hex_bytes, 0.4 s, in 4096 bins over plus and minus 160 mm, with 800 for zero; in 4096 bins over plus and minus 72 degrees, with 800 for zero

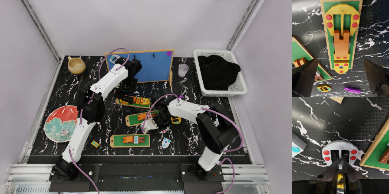R 115 871 361, -17 98 -9, -49 0 87, 4. L -63 820 529, -12 99 2, 16 0 99, 84. Camera 889, 2 84 54, 100 -2 0

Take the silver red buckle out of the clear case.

8028058037FF8007FCFFF800800800800800800000
